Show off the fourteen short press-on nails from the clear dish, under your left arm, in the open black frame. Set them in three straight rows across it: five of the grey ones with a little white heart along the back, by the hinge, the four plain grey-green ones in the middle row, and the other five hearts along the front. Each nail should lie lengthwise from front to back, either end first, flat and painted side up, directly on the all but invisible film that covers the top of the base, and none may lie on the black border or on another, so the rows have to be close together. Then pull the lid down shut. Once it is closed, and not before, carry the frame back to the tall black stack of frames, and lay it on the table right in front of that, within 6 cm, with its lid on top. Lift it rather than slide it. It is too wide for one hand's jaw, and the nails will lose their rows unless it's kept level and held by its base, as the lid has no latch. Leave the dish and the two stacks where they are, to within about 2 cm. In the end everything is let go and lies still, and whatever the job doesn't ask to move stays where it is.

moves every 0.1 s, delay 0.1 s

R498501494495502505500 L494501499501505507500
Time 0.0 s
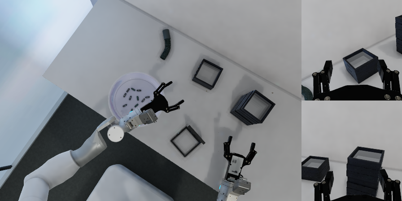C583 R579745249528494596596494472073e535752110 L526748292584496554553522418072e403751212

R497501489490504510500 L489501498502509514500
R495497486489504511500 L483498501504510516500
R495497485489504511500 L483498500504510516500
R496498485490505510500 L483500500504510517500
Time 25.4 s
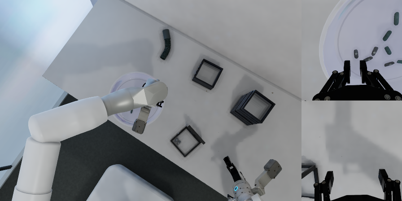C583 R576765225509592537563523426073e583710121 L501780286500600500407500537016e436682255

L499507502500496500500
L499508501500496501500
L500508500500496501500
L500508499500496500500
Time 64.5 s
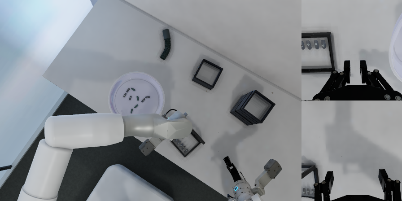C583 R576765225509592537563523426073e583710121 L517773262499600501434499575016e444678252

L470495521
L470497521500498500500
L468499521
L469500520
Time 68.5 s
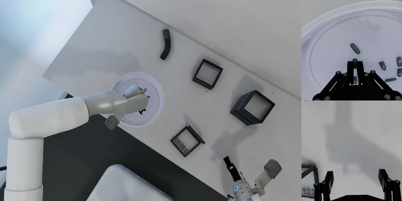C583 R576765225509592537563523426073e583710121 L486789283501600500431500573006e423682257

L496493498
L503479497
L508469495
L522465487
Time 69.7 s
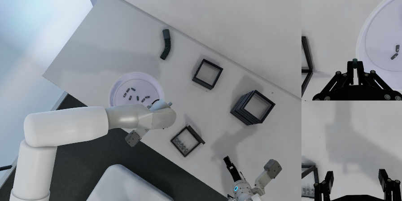C583 R576765225509592537563523426073e583710121 L508771268500600501432499573006e438671253

L521502485
L520505486500502500500e517510496
L525508483
L529510478
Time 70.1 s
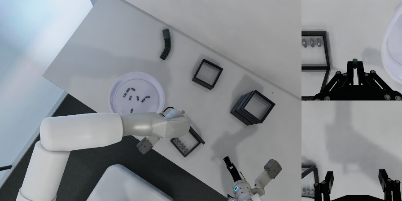C583 R576765225509592537563523426073e583710121 L518772262500600501433499574006e447673251

L521507485
L515510489
L513513490
L512513489e510519497
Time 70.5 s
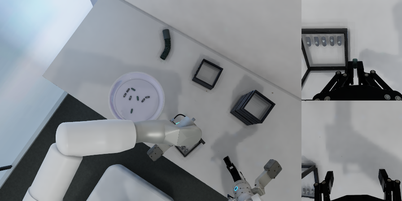C583 R576765225509592537563523426073e583710121 L526776256500600501433499574006e454677248

L511510492e507518498
L509509492
L505505495
L502505497
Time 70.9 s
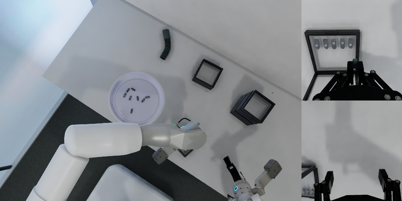C583 R576765225509592537563523426073e583710121 L530779253500600501433499574006e458682246

L502507499500501500500
L502508498e500513500
L501508497e499514501
L501509496
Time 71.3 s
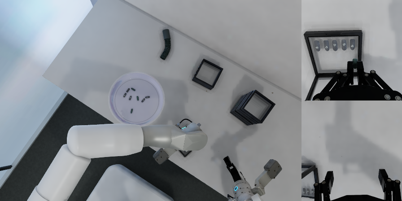C583 R576765225509592537563523426073e583710121 L531782253500600501434499575006e458685246

L500506499
L501503499
hold
hold
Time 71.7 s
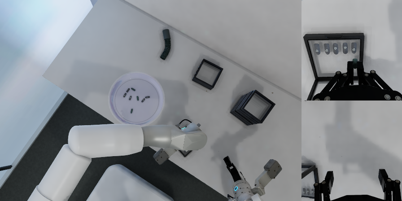C583 R576765225509592537563523426073e583710121 L531784253500600501434499575006e459687246

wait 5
L501502501
L502505502
L501505501
L500504500
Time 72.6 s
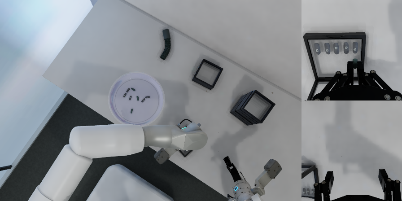C583 R576765225509592537563523426073e583710121 L532785253500600501434500575006e459688246

L499502500500501500514
L499501500500501501506e499505501
Le499505501
hold
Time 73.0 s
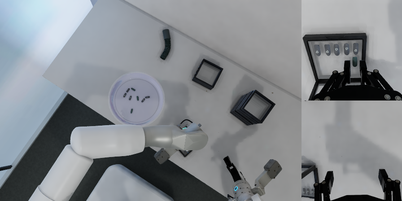C583 R576765225509592537563523426073e583710121 L532785252499600501435499576014e459689245

L499500502
hold
hold
L497494501
L495489501
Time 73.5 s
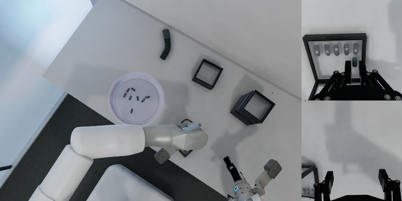C583 R576765225509592537563523426073e583710121 L531785253499600500434499575013e459689246

L486482505500494499500
L477478508500489499500
L470481513501490500500
L469485514501492500500
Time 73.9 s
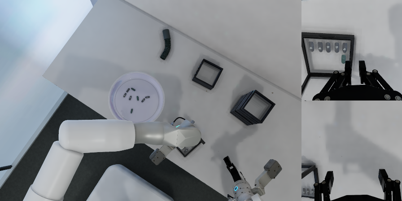C583 R576765225509592537563523426073e583710121 L525779255500600500427500569013e451684250

L468487514500493500500
L480492510500496500500
L480495511500495500500e485484503
L472495513500493501500e479482503
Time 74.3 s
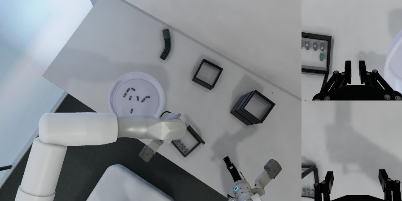C583 R576765225509592537563523426073e583710121 L514774259500600500421500562013e440680254

L466492519501492501500
L480496511500495500500
L480498511500495500500
L473499514500493500500
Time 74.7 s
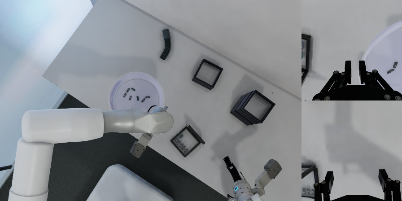C583 R576765225509592537563523426073e583710121 L504772264500600500416500554013e432675255

L466499519500492500500e473490501
L479499511500495500500e486490500
L481502512501495501500
L475506515500494500500
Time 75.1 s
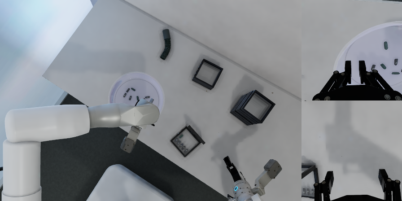C583 R576765225509592537563523426073e583710121 L494772269500600500412499547013e424672256

L470508518500492500500
L481505511500495500500
L488509507500496500500
L489513507500495500500
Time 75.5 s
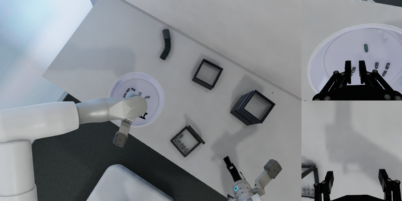C583 R576765225509592537563523426073e583710121 L486775275500600501408499539013e417673256

L487515506500494501500
L490513505500495500500
L493510505499496500500e493511501
L495506503e495509501
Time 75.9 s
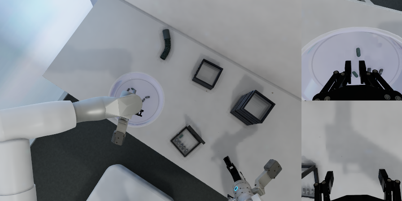C583 R576765225509592537563523426073e583710121 L482780277499600501405499532013e415676256

L498506501500497500500
L499507501500496500500
L498508500500496500500
L499508500500496500500
